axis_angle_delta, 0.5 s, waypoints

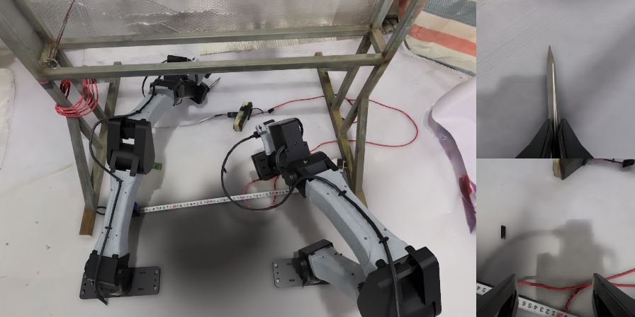R 280 -147 136, 55 23 -80, 38 -92 0, 59. L 640 26 17, 56 -51 -66, -67 -74 0, 8. Camera -86 -48 826, 47 -3 -88, -6 -100 0

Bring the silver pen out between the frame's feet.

right position: 0.0 0.0 0.0; gripper: 6.0
left position: -1.0 0.9 3.3; rotation: 0.33 0.94 0.11 1.6; gripper: 0.0
